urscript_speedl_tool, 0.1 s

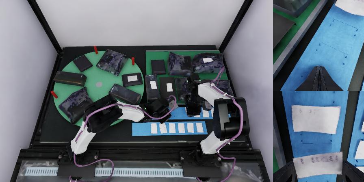R 278 924 412, 0 100 -4, 2 -4 -100, 56. L 168 949 414, 64 69 33, 46 0 -89, 0. Camera 965, -2 86 51, 100 2 0

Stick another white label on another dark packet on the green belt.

speedl(in_tool([0.000, -0.006, -0.004, 0.00, 0.00, 0.00]), a=5) # right
rq_move(107) # right
speedl(in_tool([0.003, 0.000, -0.003, 0.00, 0.00, 0.00]), a=5) # left
rq_move(255) # left
